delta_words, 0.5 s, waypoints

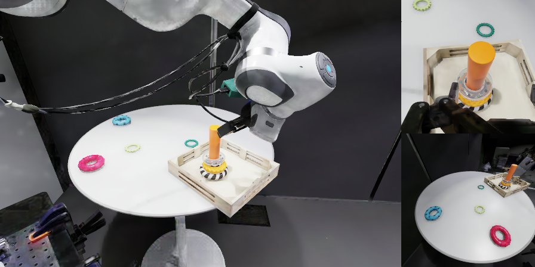R 95 322 608, -39 69 61, 82 -4 57, 88. Camera 529, 0 48 88, 100 -1 0

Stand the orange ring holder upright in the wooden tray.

R left 4 up 8 near 15 tipnear 3 ccw 1 tipleft 1 open 1
